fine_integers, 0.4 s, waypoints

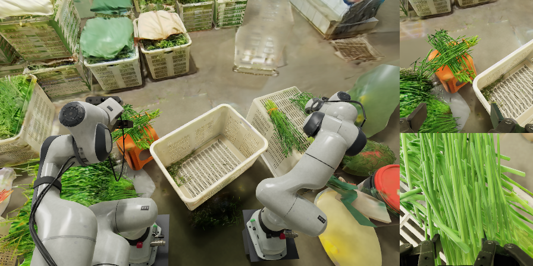R 620 -802 20, 23 -14 -96, -52 -85 0, 53. L 355 352 421, 51 -1 -86, -1 -100 0, 88. Camera -186 37 1144, 56 -3 -83, -6 -100 0
61951,-80221,1987,29311,-8204,4007,5301,35465,35171,42071,30269,-208,8348,8753

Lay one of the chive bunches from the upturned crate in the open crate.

61762,-76035,9476,30203,-5344,3976,1226,35466,35172,42074,30269,-207,8349,8754
